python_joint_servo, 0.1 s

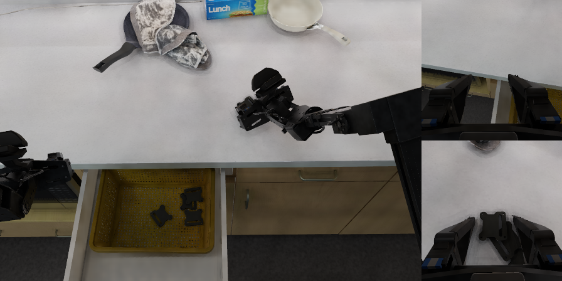R joints 18 60 -4 -31 -22 13, 580 -77 17, 69 40 -60, 56 -82 10, 63. L joints 19 25 57 11 -46 -3, 369 388 114, 78 12 -62, 16 -99 0, 58. Camera -15 15 845, 50 1 -87, -1 -100 -2
right.servo_j([0.323, 1.056, -0.071, -0.538, -0.379, 0.234])
right.gripper.move(0.063)
left.servo_j([0.336, 0.437, 1.003, 0.187, -0.809, -0.044])
left.gripper.move(0.058)

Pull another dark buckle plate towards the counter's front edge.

right.servo_j([0.321, 1.065, -0.073, -0.548, -0.371, 0.227])
right.gripper.move(0.032)
left.gripper.move(0.059)
